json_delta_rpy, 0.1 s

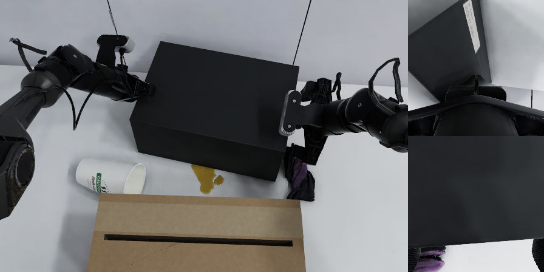R 468 -152 80, 42 37 -83, 91 -19 38, 100. L 532 162 83, 35 -50 -79, 37 85 -37, 0. Camera 2 18 815, 51 2 -86, 3 -100 0

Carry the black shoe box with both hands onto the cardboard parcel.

{"right": {"position": {"x": -0.5, "y": 6.7, "z": 22.0}, "rotation": {"roll": 0.8, "pitch": -0.4, "yaw": 0.7}}, "left": {"position": {"x": -4.4, "y": -7.0, "z": 19.1}, "rotation": {"roll": -0.5, "pitch": 0.1, "yaw": -0.4}}}
